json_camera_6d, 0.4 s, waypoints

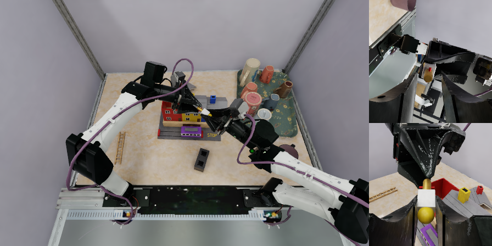R 79 -35 664, -79 -60 13, 59 -70 40, 22. L 47 -58 671, 95 17 25, 30 -56 -77, 32. Camera 863, -3 -50 -87
{"right": {"position": [0.079, -0.035, 0.664], "rotation": [0.146, -0.390, -0.909, 0.592, -0.702, 0.396], "gripper": 0.022}, "left": {"position": [0.047, -0.058, 0.671], "rotation": [-0.009, -0.812, 0.584, 0.302, -0.559, -0.772], "gripper": 0.032}}

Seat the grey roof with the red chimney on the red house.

{"right": {"position": [0.079, -0.037, 0.659], "rotation": [0.155, -0.381, -0.911, 0.592, -0.703, 0.395], "gripper": 0.000}, "left": {"position": [0.014, -0.073, 0.665], "rotation": [-0.011, -0.807, 0.591, 0.304, -0.566, -0.767], "gripper": 0.032}}
